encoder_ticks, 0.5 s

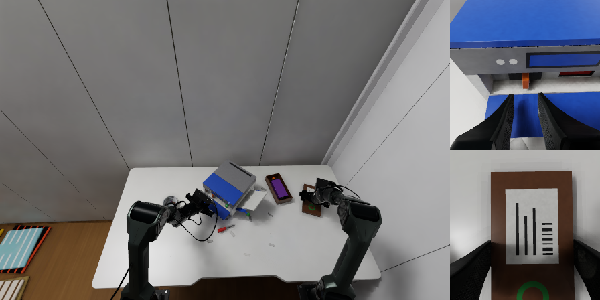R joints -15 122 -65 -18 15 21, 429 -431 22, 39 -14 -91, -33 -94 0, 88. L joints -15 121 -45 32 -41 -11, 415 109 67, 65 -55 -53, -64 -77 1, 25. Camera -84 59 985, 67 -3 -74, -3 -100 2
1875,3434,1311,1849,2213,2285,88,1878,3425,1534,2410,1577,1920,25

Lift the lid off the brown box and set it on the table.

1875,3440,1312,1836,2204,2296,86,1873,3429,1534,2395,1569,1931,25
